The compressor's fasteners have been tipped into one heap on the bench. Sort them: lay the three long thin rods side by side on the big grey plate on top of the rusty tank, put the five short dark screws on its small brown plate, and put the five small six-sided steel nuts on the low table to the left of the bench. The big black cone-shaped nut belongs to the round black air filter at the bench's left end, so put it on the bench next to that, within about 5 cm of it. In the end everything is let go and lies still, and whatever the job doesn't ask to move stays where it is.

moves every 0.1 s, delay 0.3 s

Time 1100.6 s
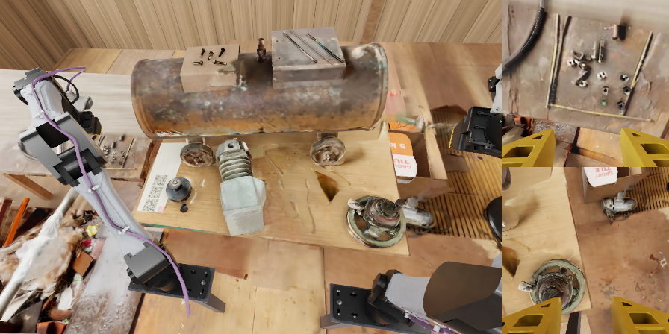C555 R594601330517590541593498464029 L354652399485595527599512512040

L500504499
L500504500
L500504500
L500504500
L500504500
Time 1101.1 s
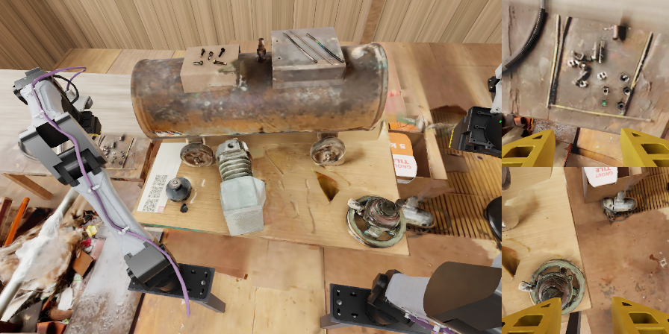C555 R594601330517590541593498464029 L354651399485595527599512512040

L500504500
L500504500
L500504500
L500504500
L500504500
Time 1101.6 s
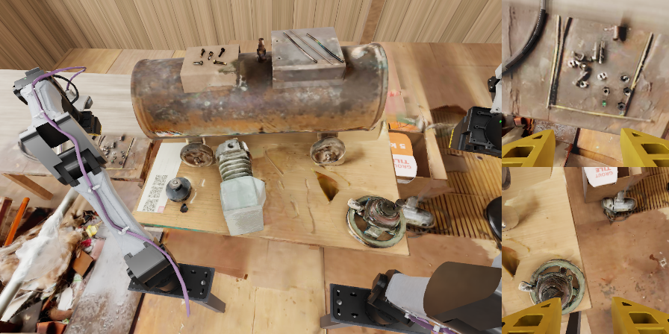C555 R594601330517590541593498464029 L354651399485595527599512512040

done
